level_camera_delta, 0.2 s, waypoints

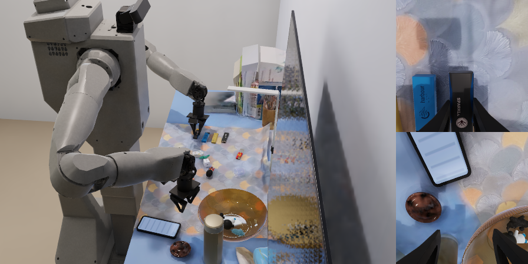R -47 1166 1219, 1 100 0, 59 0 81, 55. L -5 1269 1850, -7 97 -25, -96 0 27, 23. Camera 1304, 0 56 83, 100 0 0

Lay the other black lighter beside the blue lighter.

R500500500500500500501 L499517502499500500477
